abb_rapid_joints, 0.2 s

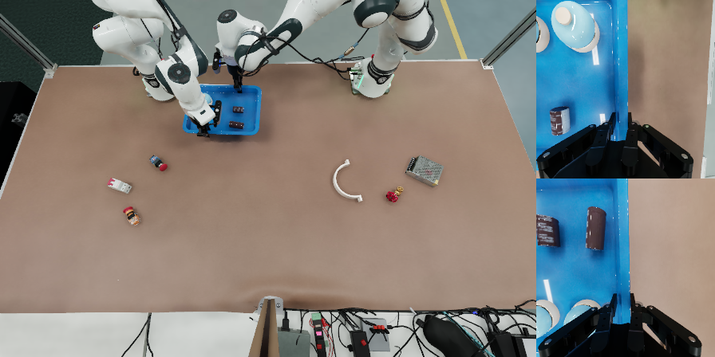R joints 23 -6 18 -155 3 150 -49, 301 -262 108, 0 1 -100, 100 -4 0, 28. L joints -56 36 -33 -101 27 130 -9, 67 -127 110, 0 0 -100, -100 5 0, 26. Camera 869 19 1051, -35 -1 -94, 0 100 -2
T_ROB_R: MoveAbsJ [22.7,-6.2,18.4,-155.4,3.1,149.5,-48.7], vmax, fine, tool0;
T_ROB_R: g_MoveTo 27.8;
T_ROB_L: MoveAbsJ [-56.1,36.3,-33.2,-101.2,26.8,129.7,-8.6], vmax, fine, tool0;
T_ROB_L: g_MoveTo 25.5;

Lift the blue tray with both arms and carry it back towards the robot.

T_ROB_R: MoveAbsJ [22.5,-5.9,18.4,-155.4,2.8,149.5,-48.8], vmax, fine, tool0;
T_ROB_R: g_MoveTo 0.0;
T_ROB_L: MoveAbsJ [-56.4,37.1,-33.0,-100.4,26.9,129.4,-8.7], vmax, fine, tool0;
T_ROB_L: g_MoveTo 0.1;
